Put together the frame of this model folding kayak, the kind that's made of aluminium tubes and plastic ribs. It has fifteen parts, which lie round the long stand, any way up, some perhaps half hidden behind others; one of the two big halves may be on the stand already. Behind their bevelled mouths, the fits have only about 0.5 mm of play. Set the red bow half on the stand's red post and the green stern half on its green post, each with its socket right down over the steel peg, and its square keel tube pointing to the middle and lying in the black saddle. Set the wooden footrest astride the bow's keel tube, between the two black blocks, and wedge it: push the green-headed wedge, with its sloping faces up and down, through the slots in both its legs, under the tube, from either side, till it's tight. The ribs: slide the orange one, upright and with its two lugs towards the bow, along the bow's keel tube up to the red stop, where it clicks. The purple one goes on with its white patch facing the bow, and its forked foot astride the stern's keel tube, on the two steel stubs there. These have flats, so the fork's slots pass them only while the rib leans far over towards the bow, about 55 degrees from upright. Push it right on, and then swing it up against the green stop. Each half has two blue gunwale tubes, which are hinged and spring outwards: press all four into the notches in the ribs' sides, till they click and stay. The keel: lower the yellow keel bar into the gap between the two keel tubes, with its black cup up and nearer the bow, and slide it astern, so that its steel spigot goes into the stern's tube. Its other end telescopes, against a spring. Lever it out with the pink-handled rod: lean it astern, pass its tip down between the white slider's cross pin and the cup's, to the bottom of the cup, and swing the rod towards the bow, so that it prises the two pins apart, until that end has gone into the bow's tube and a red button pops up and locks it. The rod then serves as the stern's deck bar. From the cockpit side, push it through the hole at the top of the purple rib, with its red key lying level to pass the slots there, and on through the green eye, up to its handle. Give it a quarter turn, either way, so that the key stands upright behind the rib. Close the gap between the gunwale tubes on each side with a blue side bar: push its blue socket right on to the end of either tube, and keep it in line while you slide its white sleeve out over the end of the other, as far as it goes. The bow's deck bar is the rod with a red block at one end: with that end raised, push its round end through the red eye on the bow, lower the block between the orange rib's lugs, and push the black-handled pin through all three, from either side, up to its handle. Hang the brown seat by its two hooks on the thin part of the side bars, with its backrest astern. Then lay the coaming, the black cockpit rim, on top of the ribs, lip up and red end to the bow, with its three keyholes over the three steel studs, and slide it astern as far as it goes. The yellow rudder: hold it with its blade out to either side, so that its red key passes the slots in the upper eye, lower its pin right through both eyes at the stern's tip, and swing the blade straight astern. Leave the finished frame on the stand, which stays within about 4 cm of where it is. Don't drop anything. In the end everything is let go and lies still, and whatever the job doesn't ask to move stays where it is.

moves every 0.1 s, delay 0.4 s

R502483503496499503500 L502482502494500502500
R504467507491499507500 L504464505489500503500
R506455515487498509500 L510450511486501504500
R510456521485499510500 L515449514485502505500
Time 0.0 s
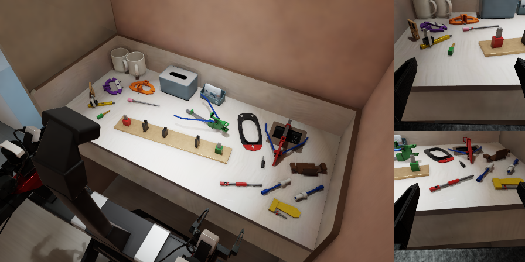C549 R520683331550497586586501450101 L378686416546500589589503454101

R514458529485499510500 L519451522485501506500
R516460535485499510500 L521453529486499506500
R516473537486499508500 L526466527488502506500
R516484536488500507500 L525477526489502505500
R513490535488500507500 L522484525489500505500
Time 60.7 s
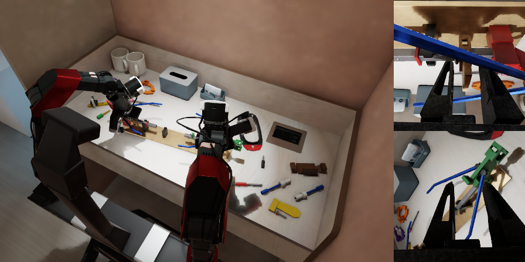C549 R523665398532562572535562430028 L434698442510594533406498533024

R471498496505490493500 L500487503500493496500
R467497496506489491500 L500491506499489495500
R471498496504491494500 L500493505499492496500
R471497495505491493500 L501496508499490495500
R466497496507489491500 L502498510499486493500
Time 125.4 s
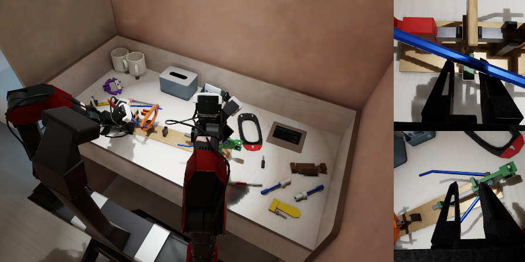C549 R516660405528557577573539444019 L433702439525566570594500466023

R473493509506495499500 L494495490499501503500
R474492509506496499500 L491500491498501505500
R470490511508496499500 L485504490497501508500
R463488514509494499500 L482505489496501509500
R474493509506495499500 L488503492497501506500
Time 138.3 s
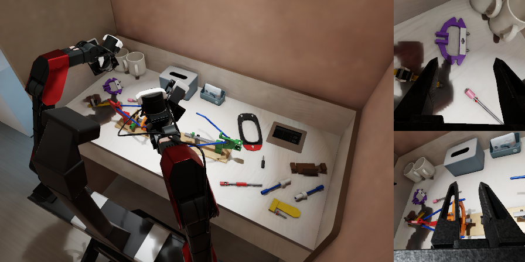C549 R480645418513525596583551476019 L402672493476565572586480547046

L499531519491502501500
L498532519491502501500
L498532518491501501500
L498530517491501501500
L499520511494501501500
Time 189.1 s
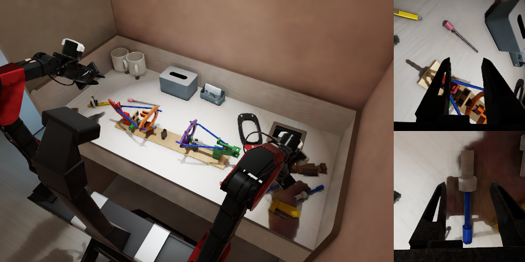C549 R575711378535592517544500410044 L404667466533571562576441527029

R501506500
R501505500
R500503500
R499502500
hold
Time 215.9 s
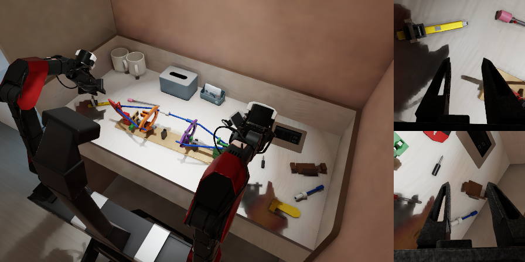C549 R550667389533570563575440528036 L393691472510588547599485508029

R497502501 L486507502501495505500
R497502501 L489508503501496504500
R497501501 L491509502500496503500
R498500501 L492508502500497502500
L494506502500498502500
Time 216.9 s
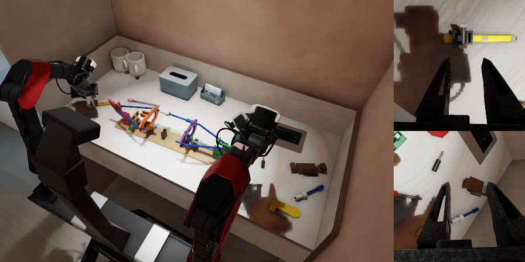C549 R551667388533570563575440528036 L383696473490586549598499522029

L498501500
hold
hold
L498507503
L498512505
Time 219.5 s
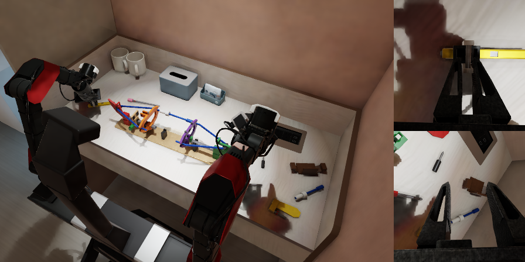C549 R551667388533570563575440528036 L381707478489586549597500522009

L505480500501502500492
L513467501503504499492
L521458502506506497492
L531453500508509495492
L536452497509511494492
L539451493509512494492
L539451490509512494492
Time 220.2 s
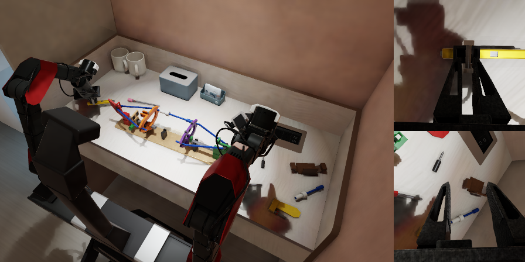C549 R551667388533570563575440528036 L384699477491586550598500519009

L538451486509512494492
L536450482509512493492
L534450478509513493492
L532450475509513493492
L529451471508513492492
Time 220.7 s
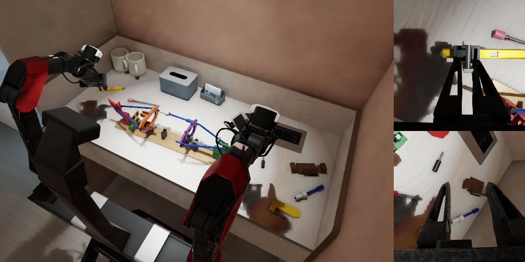C549 R551667388533570563575440528036 L402678473508580560600490499009

L527451469508513492492
L523451471509510493492
L521451474509507493492
L520452486510501494492
L519452496512497495492
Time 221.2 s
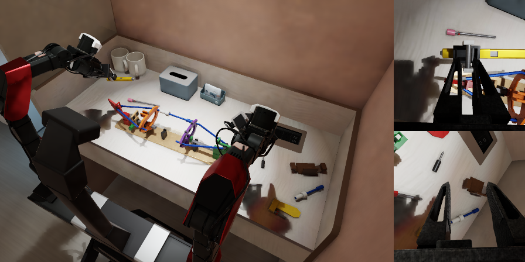C549 R551667388533570563575440528036 L417657461529571564596481477009

L521458504513494497492
L521463507512491497492
L526481503507494498492
L529496498503498500492
L529513493498502503492
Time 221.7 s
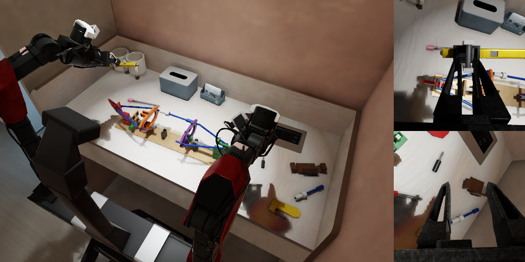C549 R551667388533570563575440528036 L425635456533556576595480474009

L527522491495504504492
L525525490494505505492
L523526489494505505492
L523527488494504505492
L522528487494504505492
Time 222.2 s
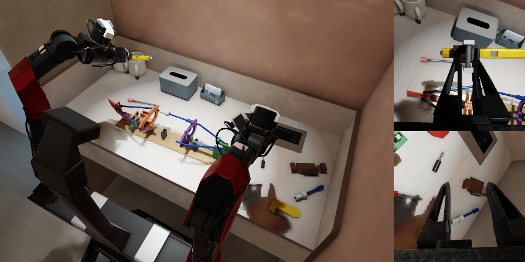C549 R551667388533570563575440528036 L438636456528555579596484477009

L515517492496503503492
L513517491496503503492
L515521487495503504492
L518528484494504506492
L513520489496503505492
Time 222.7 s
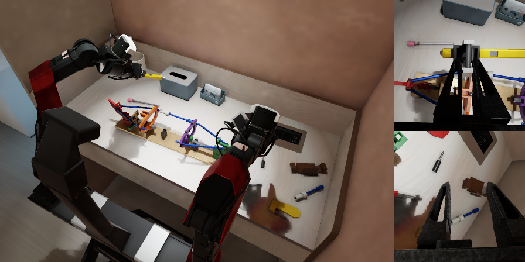C549 R551667388533570563575440528036 L448650451527566570595491471009

L511517489497502504492
L513520485496502504492
L516527482494504506492
L511519489496503504492
L509518488497502504492
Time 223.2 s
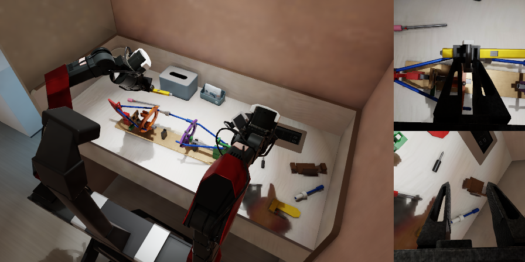C549 R551667388533570563575440528036 L454660446524573564595497468009

L510520483496502505492
L513528479495504507492
L509520487497503504492
L506517489498501503492
L505517488498501503492
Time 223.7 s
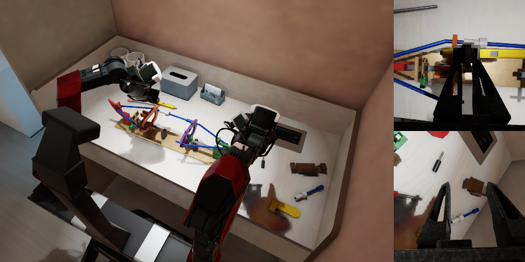C549 R551667388533570563575440528036 L459671439520580557593503464009

L506519488497502504492
L506519489497502504492
L504515493
L502511494
L501507496
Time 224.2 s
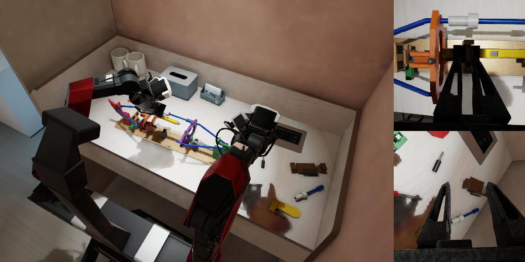C549 R551667388533570563575440528036 L463682433515585551591508460009

L501504496500500500492
L501504496
L502503497
L501504498
L501504499
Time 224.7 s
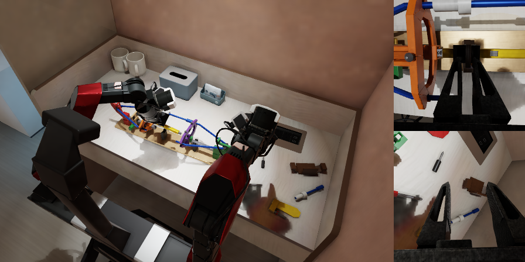C549 R551667388533570563575440528036 L463689431512586549591511459009

L500503499
L501499498
L501496498
L501496499
L501496499
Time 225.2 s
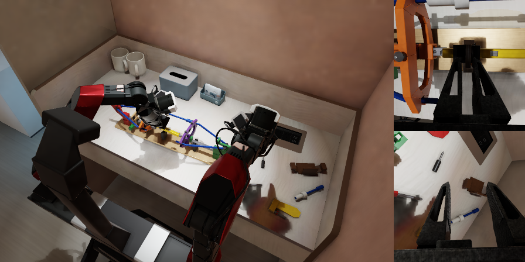C549 R551667388533570563575440528036 L464692430511586549590512459009

L502496499
L501497499
hold
hold
hold
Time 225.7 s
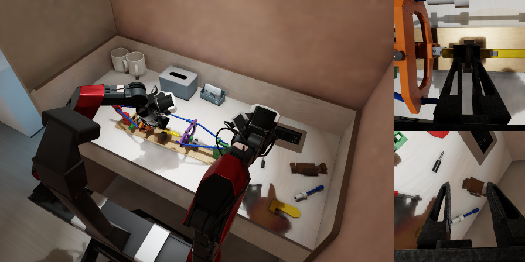C549 R551667388533570563575440528036 L464692430512586549590511459009

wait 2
L501503501
L501505502
L500507502
L501506501
L502503500
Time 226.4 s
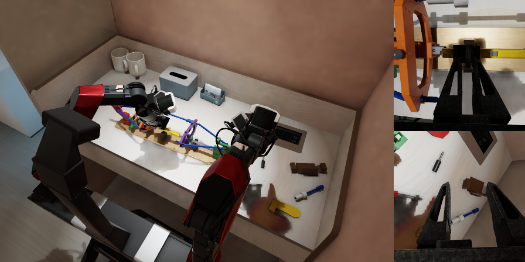C549 R551667388533570563575440528036 L464692430513586549591510459009

L502502501
hold
hold
hold
hold
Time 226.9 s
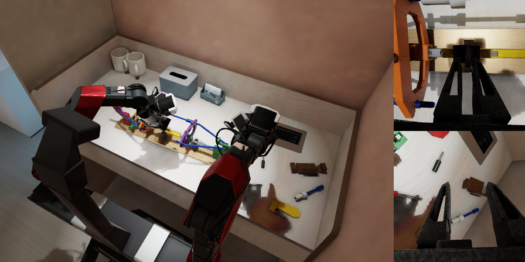C549 R551667388533570563575440528036 L465693430514586549591509459009

hold
hold
hold
hold
hold
L498500500500499500492
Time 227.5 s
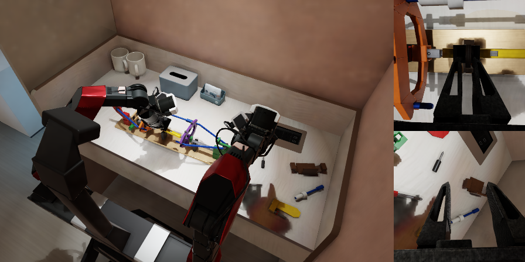C549 R551667388533570563575440528036 L465694430513586549591510459009

L497500500
L499500499
L501500498
L503499498
L504500497
L504501497
L503501498
L501502500499500497492
L499504502497499494492
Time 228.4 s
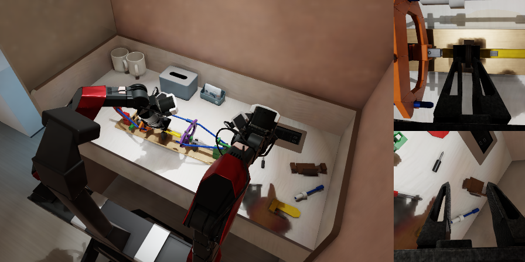C549 R550667388533570563575440528036 L465693430513586550591510460009

L499505502496499493492
L499505502497499493492
L500504501498500495492
L500502501
L501501499
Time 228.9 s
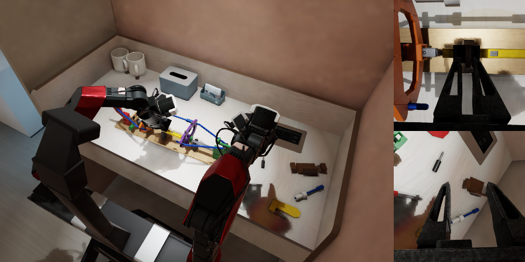C549 R550667388533570563575440528036 L466695430517587547591504459009

L503501497500500500492
L504501497
L505501497
L505501498
L505501498
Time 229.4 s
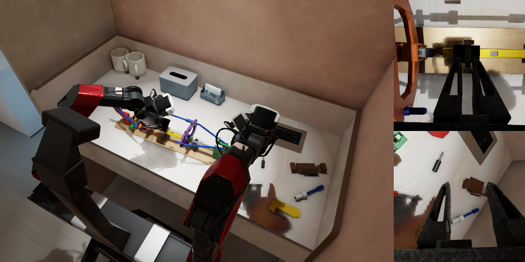C549 R550667388533570563575440528036 L466696429520587546591500459009

L503501498
L503501498
L503501498
L503501498
L503502498
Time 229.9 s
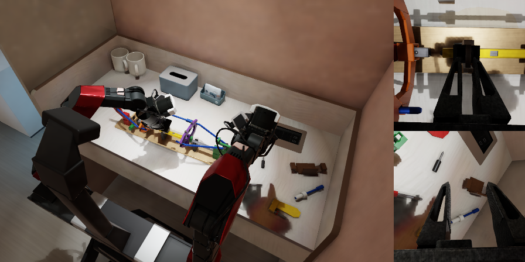C549 R550667388533570563575440528036 L467696429520587546591501460009

L503502499
L503501499
L502501499
L502501499
L500500500
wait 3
L501500500500500500514
L500500500500500500513
L499500500500500501510
L496500500
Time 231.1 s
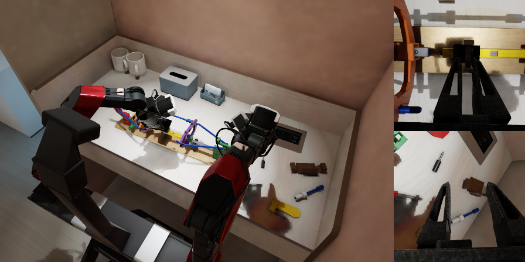C549 R550667388533570563575440528036 L467696429520586546592501460009

L497500500
L498501501
L497492496
L495482492
L493474494500502500500
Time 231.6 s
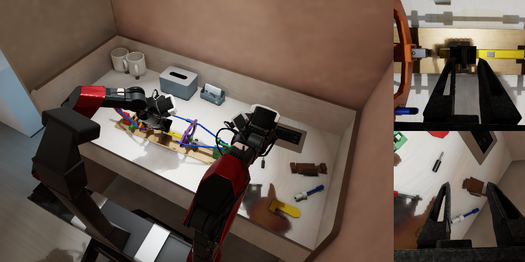C549 R550667388533570563575440528036 L468696429521586546591500459021

L490470499499504500500
L483470508498509501500
L479472516498512502500
L474475521498512503500
L472479521497514503500
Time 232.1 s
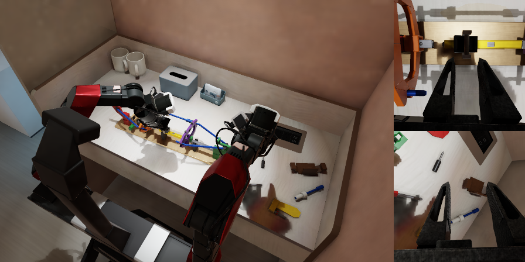C549 R550667388532570563575440528036 L465688426520587545590502457021

L480486516498509502500
L478484516499509501500
L475483515499516501500
L470481521500516500500
L470483521501516499500
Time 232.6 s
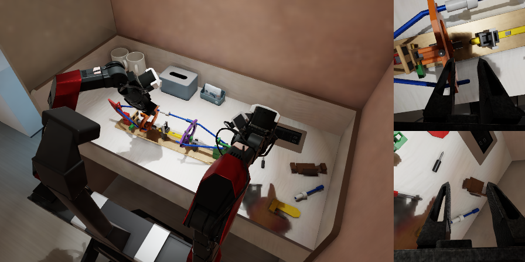C549 R550667388532570563575440528036 L454677434525590536578504438021

L475492522501516500500
L479498524501516500500
L482503526501516499500
L482506528501516499500
L481507529502516498500
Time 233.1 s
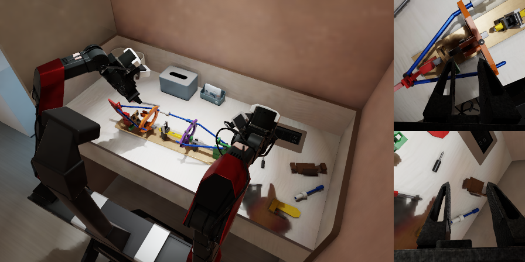C549 R550667388532570563575440528036 L443671442533591526553505415021

L481508530502516498500
L482514531502514498500
L484518532502513497500
L488515523501509498500
L488517523501507498500
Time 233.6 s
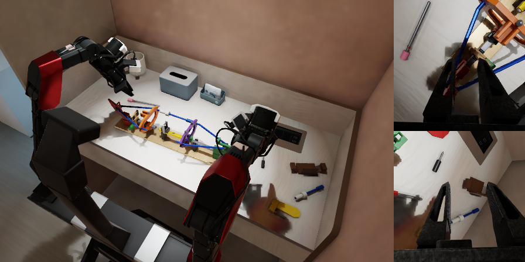C549 R550667388532570563575440528036 L435673454543589517521508403021

L489520525502510497500
L485524528501509497500
L483526528501508497500
L483524527503509496500
L482524526503509495500
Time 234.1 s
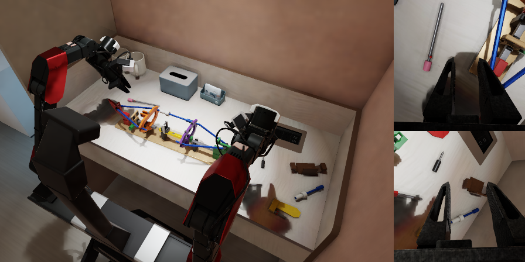C549 R550667388532570563575440528036 L430680465549586511503512401021

L488516516501504497500
L487517516502504497500
L488517516504507496500
L485521518503505496500
L488517513501503497500
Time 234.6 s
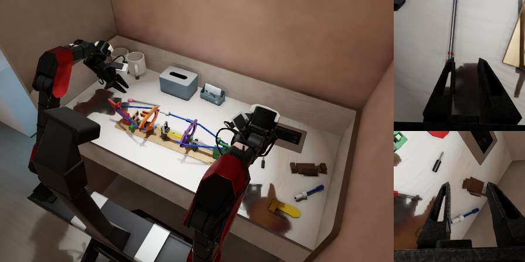C549 R550667388532570563575440528036 L421692479557582506487516402021

L493514509501503498500
L496512508502503498500
L497512507
L496511505501501499500
L497509504
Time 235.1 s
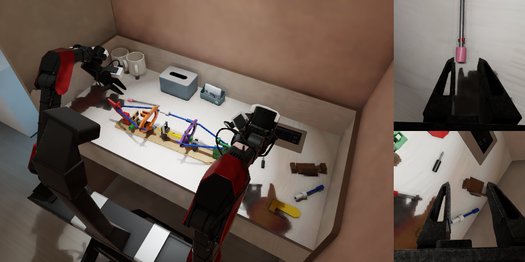C549 R550667388532570563575440528036 L417699485562578505478523405021

L497505503500501499500
L500505501
L502506500
L504506500
L503505499
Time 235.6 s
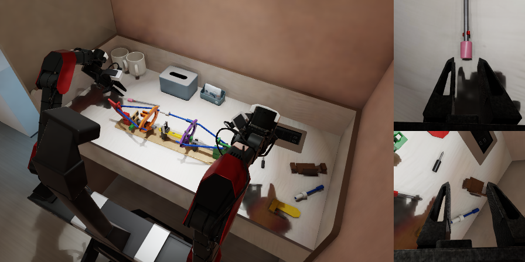C549 R550667388532570563575440528036 L417703487564577504476525406021

L502503499
hold
hold
hold
L504507500500500500509
